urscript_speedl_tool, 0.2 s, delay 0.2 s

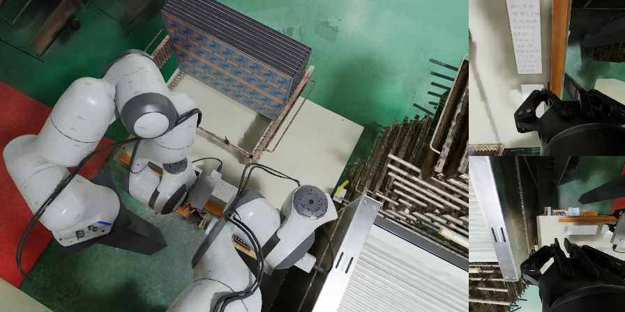R 137 1022 134, 0 100 -1, -87 0 50, 20. L -181 1307 291, -1 100 -4, -49 -4 -87, 53. Camera 1354, -1 95 32, 100 1 0

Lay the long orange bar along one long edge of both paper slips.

speedl(in_tool([0.000, 0.000, 0.000, 0.00, 0.00, 0.00]), a=5) # right
rq_move(198) # right
speedl(in_tool([0.002, 0.001, 0.026, 0.00, 0.00, 0.00]), a=5) # left
rq_move(103) # left
